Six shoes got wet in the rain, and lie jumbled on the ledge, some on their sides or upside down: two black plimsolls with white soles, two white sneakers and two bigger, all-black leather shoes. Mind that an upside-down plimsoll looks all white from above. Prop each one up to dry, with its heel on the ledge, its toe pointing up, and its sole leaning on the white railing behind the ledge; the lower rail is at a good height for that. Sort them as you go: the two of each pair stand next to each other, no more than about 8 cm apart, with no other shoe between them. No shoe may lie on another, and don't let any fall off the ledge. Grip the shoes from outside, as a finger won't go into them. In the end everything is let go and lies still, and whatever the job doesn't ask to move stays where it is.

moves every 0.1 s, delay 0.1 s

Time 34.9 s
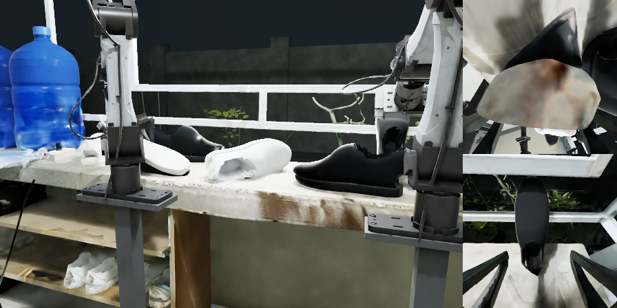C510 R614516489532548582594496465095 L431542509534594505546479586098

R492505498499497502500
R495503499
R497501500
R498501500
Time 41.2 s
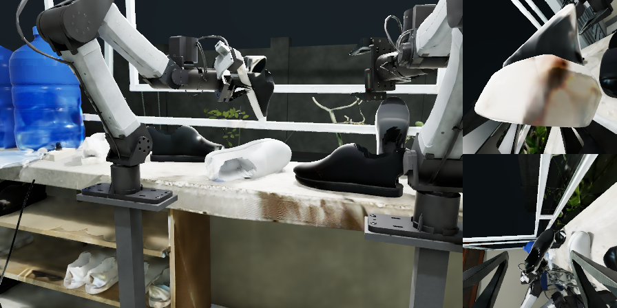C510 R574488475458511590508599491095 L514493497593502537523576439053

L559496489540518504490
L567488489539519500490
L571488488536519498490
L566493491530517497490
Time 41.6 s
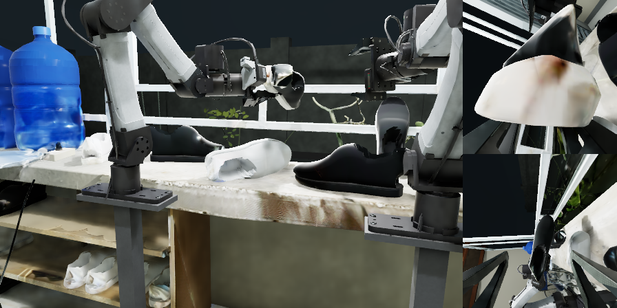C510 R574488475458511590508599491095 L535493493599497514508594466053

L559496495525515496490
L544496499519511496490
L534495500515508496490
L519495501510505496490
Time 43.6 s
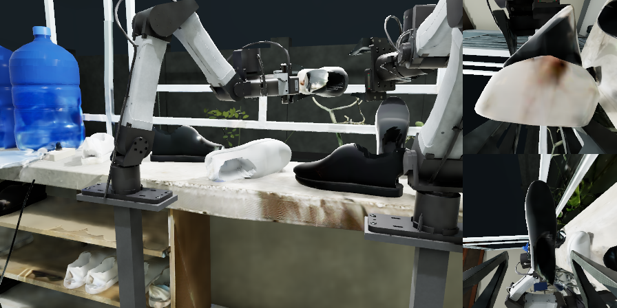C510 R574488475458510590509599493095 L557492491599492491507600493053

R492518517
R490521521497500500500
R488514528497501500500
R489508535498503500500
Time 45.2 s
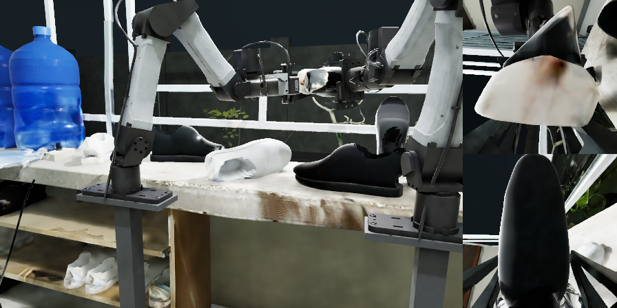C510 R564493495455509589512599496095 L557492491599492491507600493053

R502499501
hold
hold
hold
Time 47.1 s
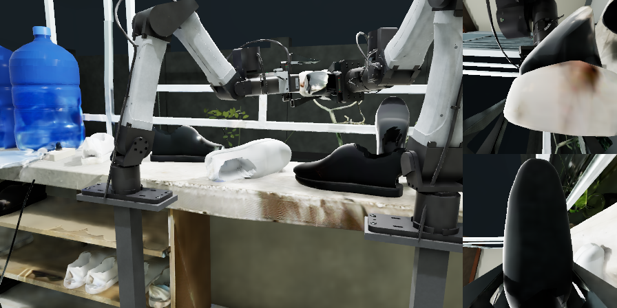C510 R564495496456510589511599494055 L557490491599490491509599495093

R500494497 L499507499
R499494497 L499507499
R499494497 L499507499
R500494498 L499507499
R500495498 L487508501
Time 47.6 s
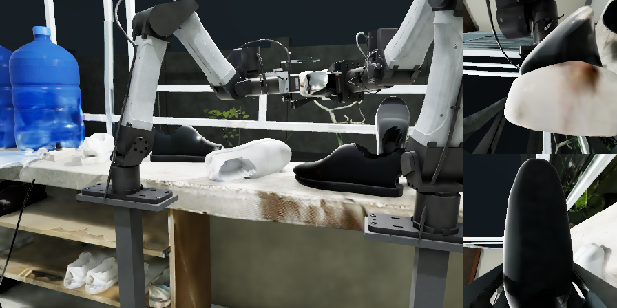C510 R564494496456510589511599495055 L557490491599490491509599495098

R500496498 L474509502
R500498499 L458508503
L445504506
L439507508494497499500
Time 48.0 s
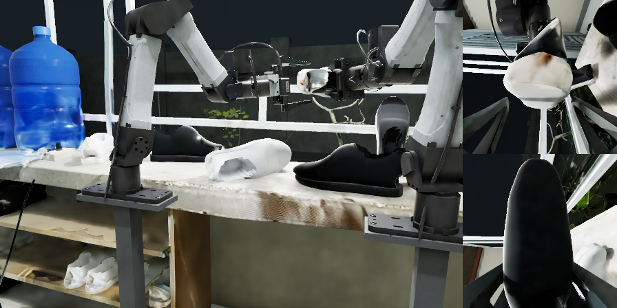C510 R564493496456508590511599496055 L549492492599491493508599495098

L437511509487493499500
R510506497498501494490 L434516514477487499500
R520511493497502489490 L431517520471481497500
R535516488497503479490 L429516524467477495500
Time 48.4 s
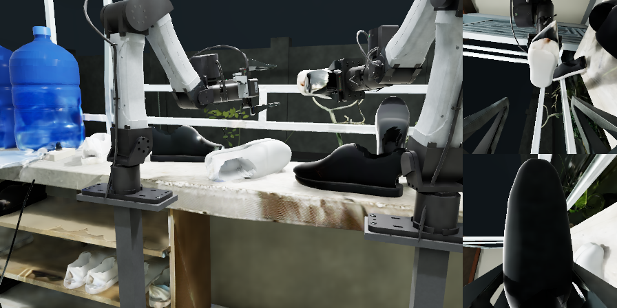C510 R565495495457512590513599493055 L527495496599489506512598485098

R547518484497503471490 L428517528465474495500
R553522480497501464490 L427516530464472494500
R556521478498498460490 L427516530465472493500
R557520479499496458490 L427516530466471492500
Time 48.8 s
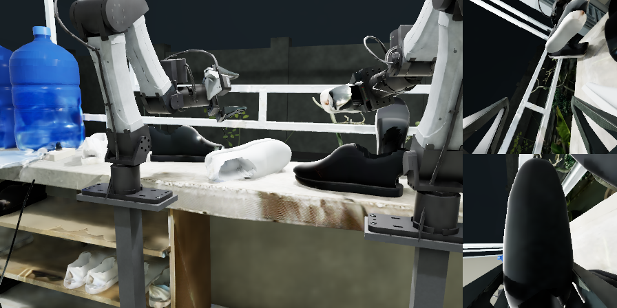C510 R583504489471532590536591479055 L503500504592492538524588459098

R558518480499495457490 L427518529467472492500
R558518482498493456490 L426518527468472492500
R559519482497493456490 L427517526469472492500
R560522485496493455490 L428514526472473492500
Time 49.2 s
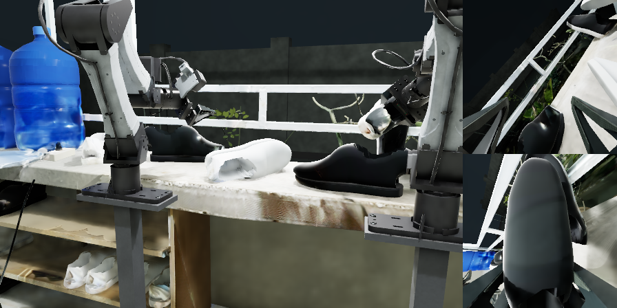C510 R604514481489547588567568472055 L477507512574509567546566441098

R561528486494494456490 L428505529475473493500
R559534487492495457490 L428501530477473494500
R555537487491496457490 L428502531477474495500
R547538490490497462490 L426506531476473496500
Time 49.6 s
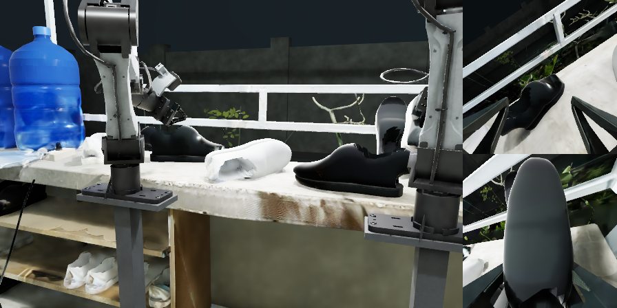C510 R625520476510549586590531471055 L453513520551531580570540440098

R542537493490498466490 L424508531475473497500
R533527512494499477490 L423509531475472498500
R525518529498499487490 L421511532475472498500
R520510540502499494490 L420513531475471498500
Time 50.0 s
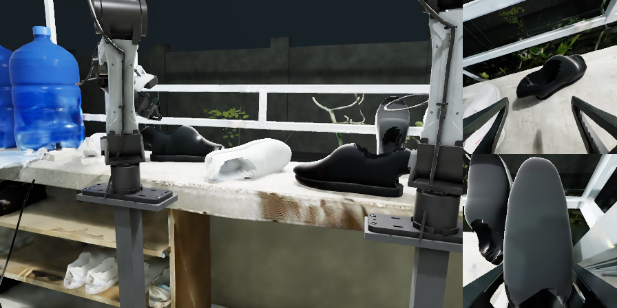C510 R639529477527547584595499470055 L431518528530556577587517453098

R520497550507498495490 L419515530474470499500
R518492551511498495490 L420517529474470499500
R516495547513499495490 L419518529474470499500
R511502539511499498490 L427518525477472499500
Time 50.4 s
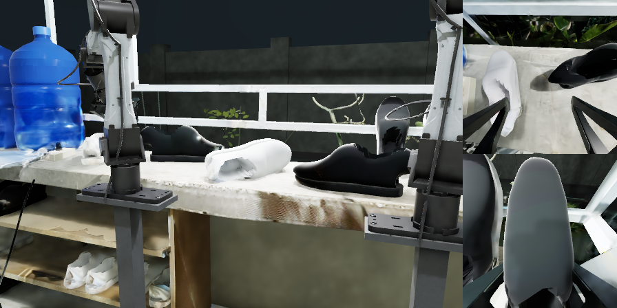C510 R645529490530538588595492471055 L408523536513578561597502477098

R509505534509499500490 L435517522480475500500
R506503525506499501490 L450514516485480501500
R504500518505500501490 L459511513489484501500
R503498514504500501490 L473508506493489501500
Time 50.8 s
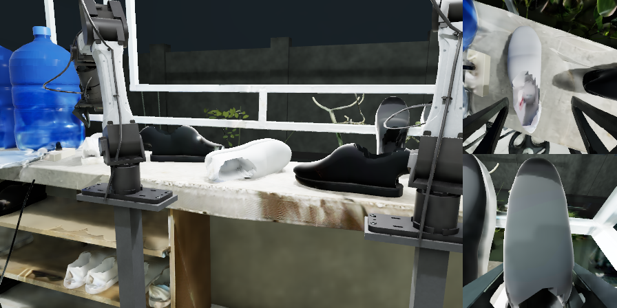C510 R648531498530529591595492471055 L391528543502590543600498499098

R502499513 L482506504497493500500
R502499512 L488505501499496500500
R501499511 L490505501499497499500
R501499511 L491506501
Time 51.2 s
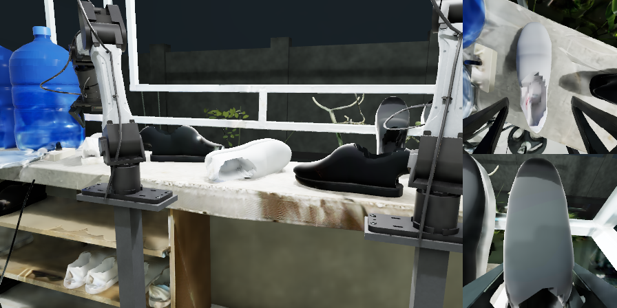C510 R648531498530528591595493470055 L388528544499592539600500504098

R501499511 L491506502
R501499510 L494506501
R500499509 L497503501
R500500509
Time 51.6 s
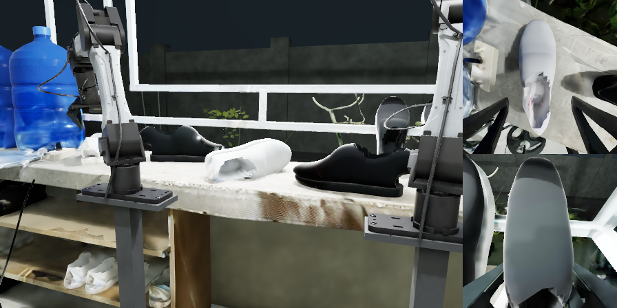C510 R648531499531527591595493470055 L386530544499592538600499506098

R500500508
R500500508
R500500508
R500500508
R500500508
R500500508
R500500508
R500500508
R500500508
R500500508500499500534 L496505503500501500500
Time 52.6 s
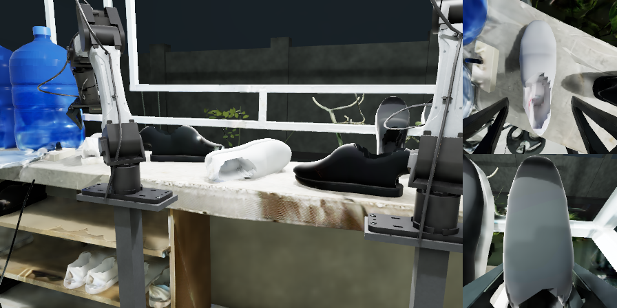C510 R648531499531527591595494470055 L385529544499592539600499506098

R500500508500499500534 L493509507500502500500
R499501507500499501526 L494518510
R497513497497500503500 L498524512
R494514484496500503500 L500530516
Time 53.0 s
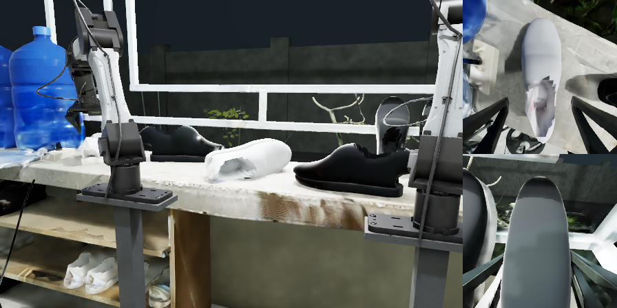C510 R649527503530523593595493471087 L383533546499593538600498507098

R491508473496500503500 L503536517
R485501457497500502500 L506540515
R483486448 L508541513
R484481445 L511532508
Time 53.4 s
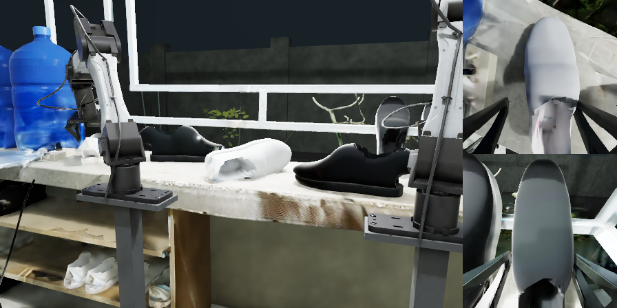C510 R645530495530528591595494470087 L380542552498591540600500507098

R484484448 L510526504
R484492457499498500511 L509518500
R486495465499497500511 L509512499
R489500478498497500505 L509512499
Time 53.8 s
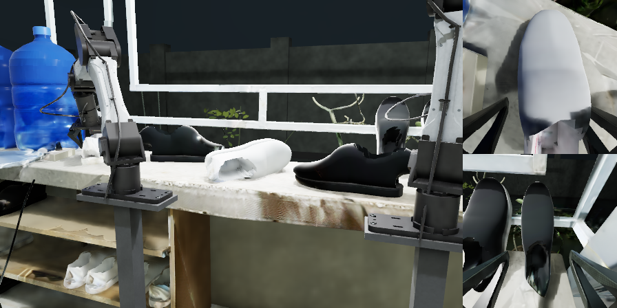C510 R642523481532526591595495469095 L380547554499592540600499506098

R492503486498497500500 L509512499
R493505490498498499500 L509511498
R494506490 L509511498
R495506490 L508510498
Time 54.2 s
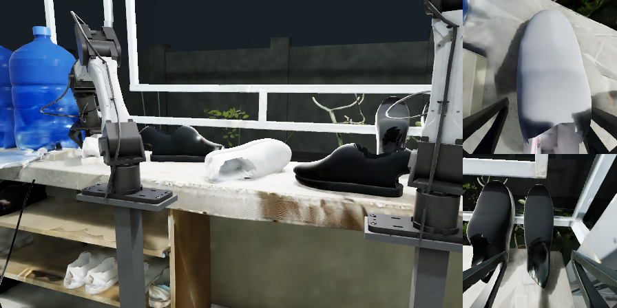C510 R641522479531526592595495470098 L381548554498592540600499506098

R496504491 L506506499
R497502494 L503503500
R498502496
R498502498
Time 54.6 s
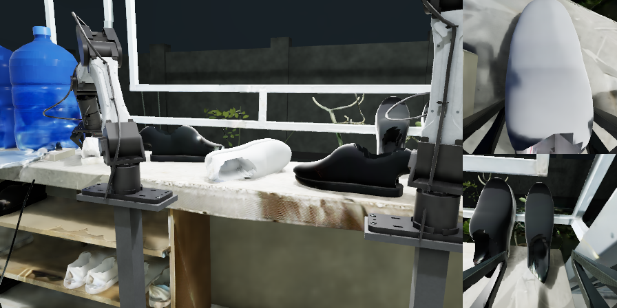C510 R640522477530526592595494470098 L382550553499592538600499505098

R499502499
hold
hold
L500500500500500500460
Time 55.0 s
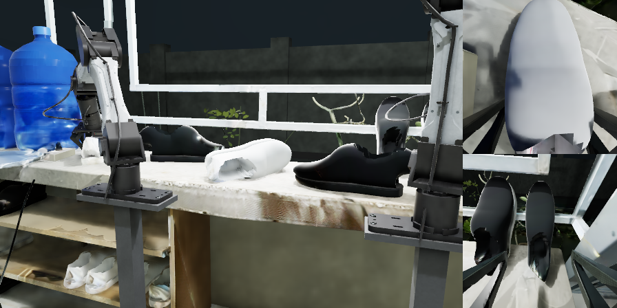C510 R640523476530527592595494471098 L382550553499592538600499505098

L500500500500500500460
L500500500500500500460
L499500499500500500460
L499500499500500500460
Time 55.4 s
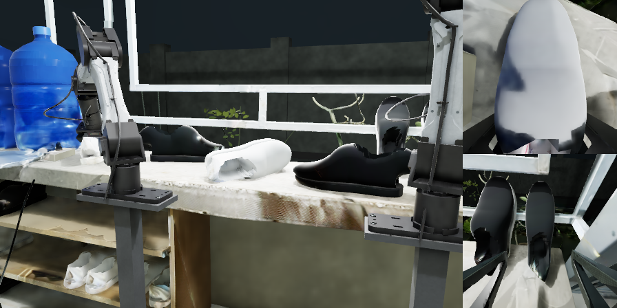C510 R640523476530527592595494471098 L383550554499592538600499505062

L499500499500500500460
L499499499500500500460
L500493497
L501487496
L504471491
L507454487
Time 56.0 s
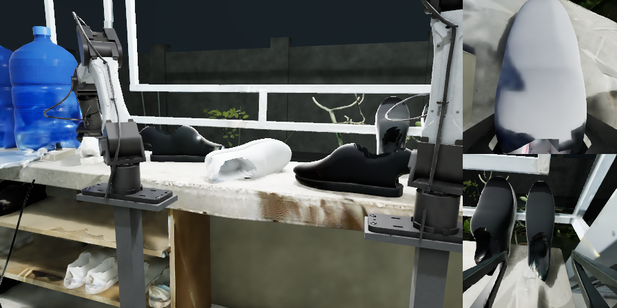C510 R640523476530527592595494471098 L383550553499592538600499505062

L508438484
L506425489506500503490
L499431500509500505490
L495438509512500507490
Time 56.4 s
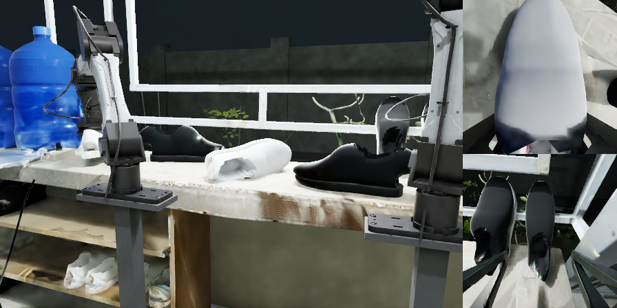C510 R640523476530527592595494471098 L388544545505596528600493506062

L493449512512501507490
L494455511511501506490
L494456511511501505490
L494456511511500505490
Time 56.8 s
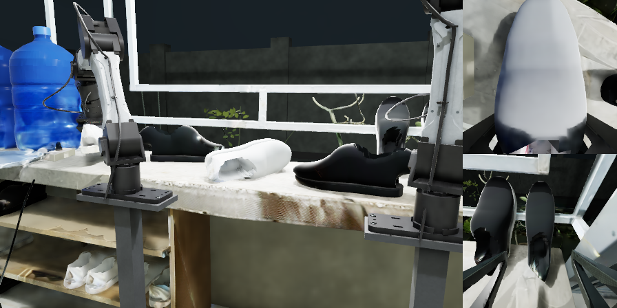C510 R640523476530527592595494471098 L388541545503595530600495506062

L495458511510500505490
L496468507508500504490
L499484504504500502490
L500499500
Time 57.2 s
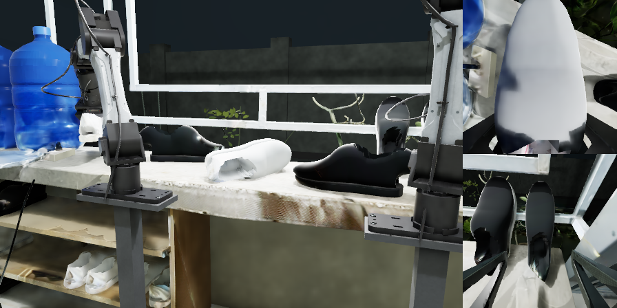C510 R640523476530527592595494471098 L386530548498592538600500505062

L501506500
L501506500
L501506500
L500506500
L501506500
L501506500
L501505500
L501505500
L500505500
R489499499497496497500 L498504505505503498490
R478499499494492494500 L495503509510505496490
R460495499490485487500 L490501515518510494490
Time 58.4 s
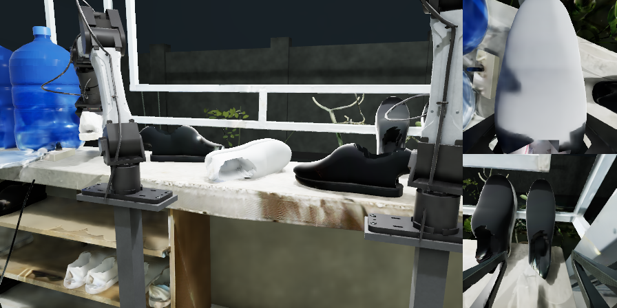C510 R639524475529529591596493472098 L385528550498590543600500504062

R445493503488479481500 L489503514522513492490
R434491506486474477500 L490503518527516490490
R432491507485473474500 L495505521530519488490
R432489510485473473500 L504508523528520487490
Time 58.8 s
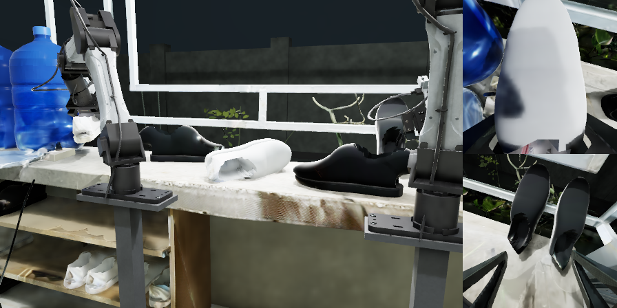C510 R619524474512542590598479496098 L377526558504574567600499495062

R435482514487473471500 L511509523526520487490
R437476518491476472500 L523510530519515488490
R438476518493478475500 L530509536514510488490
R438480517493481477500 L531510539509506488490
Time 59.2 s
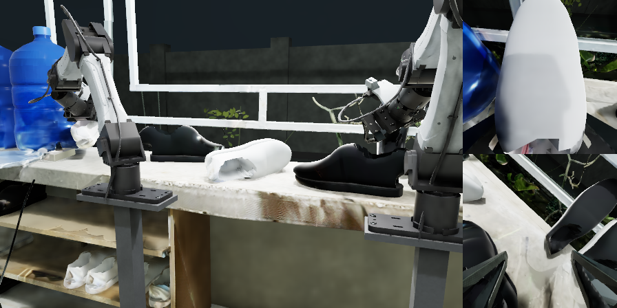C510 R593524475494558581586461534098 L375527568518551584598499480062

R438482518493482479500 L535510543507505489490
R437486519492482480500 L530506540509504489490
R436489519492483481500 L521498535512502491490
R434489519493482482500 L514494527511501491490
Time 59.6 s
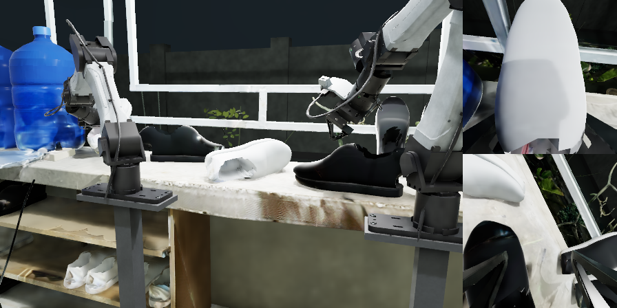C510 R569522478487570570565453560098 L383532582525541588597494475062

R433490519494482483500 L512495522509501491490
R431492519495481484500 L511497516506501492490
R429495518495481484500 L511498511504502494490
R429498515493478483500 L509498507502502496490
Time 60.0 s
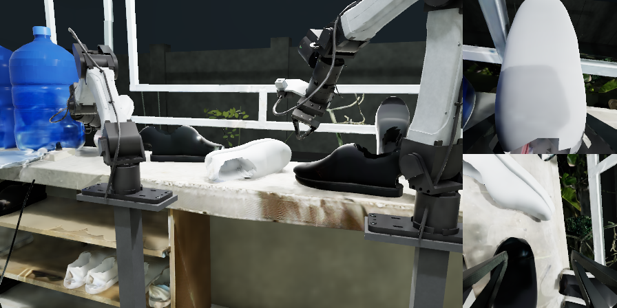C510 R545522480486581557540452578098 L384532588525530592597492476062

R428500514492476482500 L508498505501502497490
R429503513492473482500 L508498504501502498490
R429506511492470482500 L509498504501503498490
R433510507492470482500 L508498504501503499490
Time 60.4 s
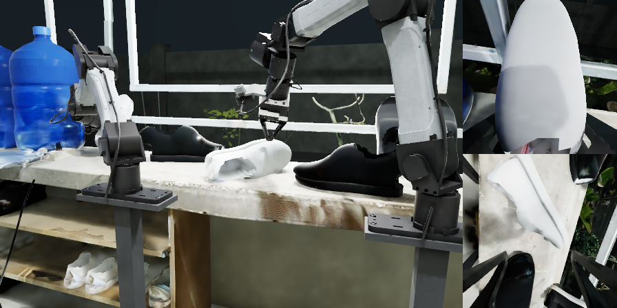C510 R523524482490591541508460591098 L385532588526530592597490476062

R436513505492470483500 L508498504
R447514503494474486500 L505499503
R457515502496478489500 L502499501
R469512502498484492500
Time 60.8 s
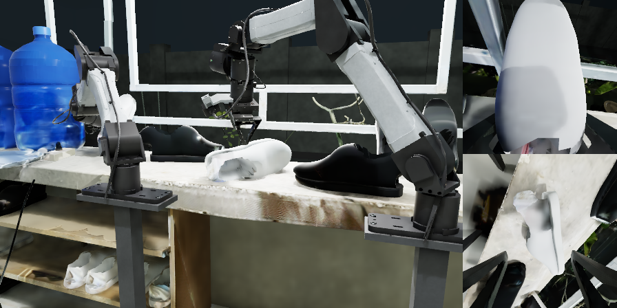C510 R505528481497596527475473593098 L387532589528529591596489474062

R475509502499487494500 L498499500
R483507502500492496500 L498499500
R488505502501494498500 L498499500
R492505502501496499500 L498499500
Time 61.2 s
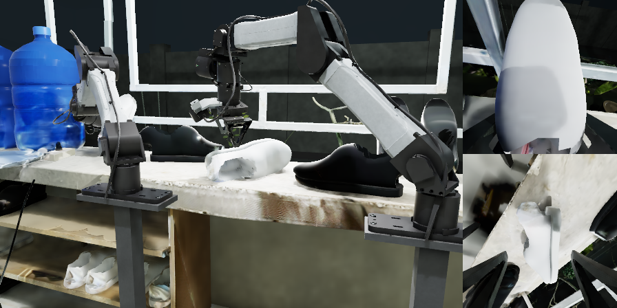C510 R499530482500597524464477591098 L387532589529529591596489473062

R493504501501497499500 L498499500
R494505500 L498499500
R494505500 L498499500
R495505500
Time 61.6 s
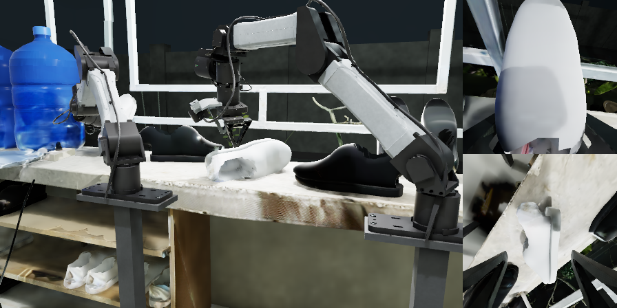C510 R498530482500597525463477590098 L387532589529529591596489473062

R496504501
R498502501
hold
hold
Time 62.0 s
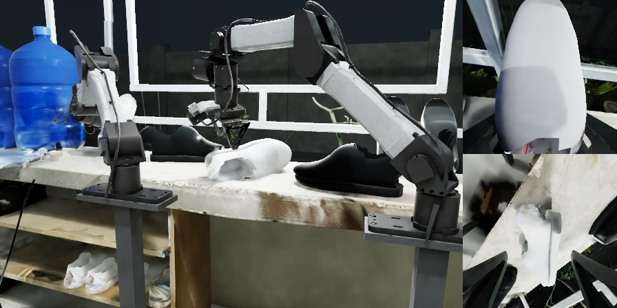C510 R497531482501597525461478589098 L387532589529528591596489473062

hold
R500514504500502500500 L500499500500499500534
R501528508500504500500 L500499500500499500534
R505543508499504499500 L500500499500499500526
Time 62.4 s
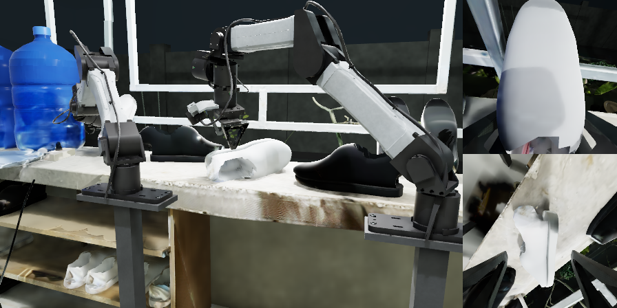C510 R496532483499596527462475589098 L387531590528527592596490473081

R509551507497503497500 L500507497
R511548506496503497500 L497504486
R511544507497503497500 L494501475
R513534506497503498500 L491495460
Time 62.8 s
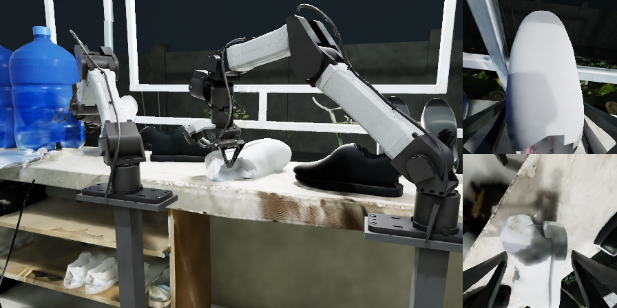C510 R494545485498596527462474589098 L387531589529527592596490473095

R514527505497503497500 L483485449
R513517503497502498500 L480479446
R511512502498502498500 L483480448
R511510501498502498500 L491487457
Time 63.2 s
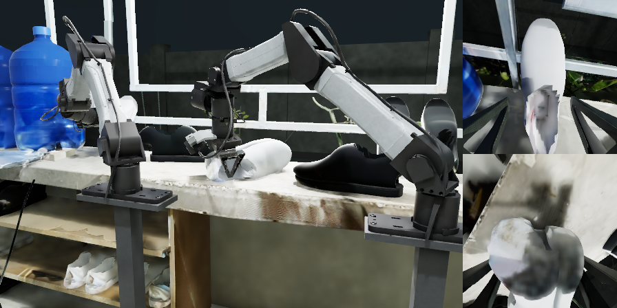C510 R495550486499596527463475589098 L382527575527528592596488475095

R511510501497502498500 L496494465
R511510501497502498500 L501500477
R511510501498502498500 L502503485
R509508500498502498500 L503505490
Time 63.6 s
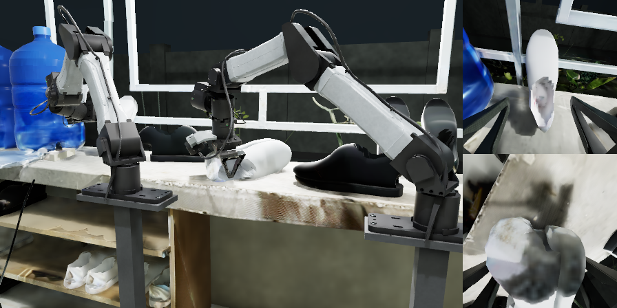C510 R495551487500596526463475590098 L379523567528526592596490474095

R505505500 L503505491
L502505491
L502505491
L500503493
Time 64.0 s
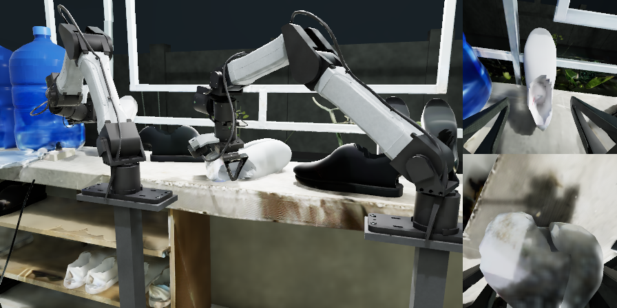C510 R497553487501597525463477590098 L380523566529527592596489473095

L499500496
L500500498
hold
hold
